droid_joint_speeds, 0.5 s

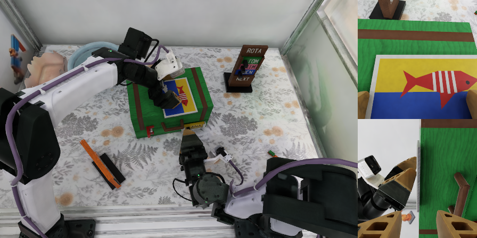R joints 71 99 17 84 61 88, 239 -61 155, 98 17 0, 0 0 -100, 32. L joints -29 117 98 -36 37 38, 400 -30 166, 11 -75 -65, -98 -19 5, 93. Camera -5 1 702, 48 -7 -88, -4 -100 6

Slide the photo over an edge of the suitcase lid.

[0.00, 0.00, 0.00, 0.00, 0.00, 0.00, 0.65, -0.02, -0.04, -0.06, 0.01, 0.01, -0.01, 0.00]
